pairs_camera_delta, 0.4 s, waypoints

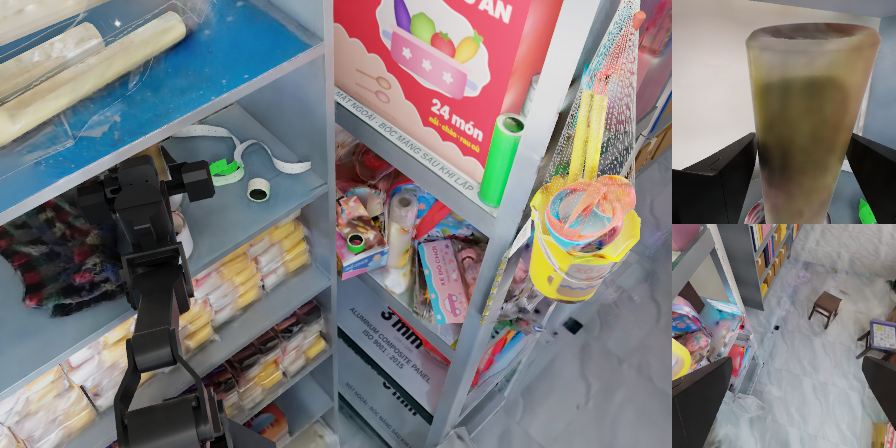R 530 89 676, 36 -9 93, 87 39 -30, 86. L -290 -99 969, -29 -77 58, 96 -23 16, 52. Camera 1209, 0 -62 -79

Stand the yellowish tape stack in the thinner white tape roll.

R: position x=+0 y=+0 z=+0 rotation rx=+0.1 ry=+0.0 rz=-0.1 | L: position x=-12 y=-1 z=+12 rotation rx=-1.3 ry=-0.7 rz=-0.4 grip=-11
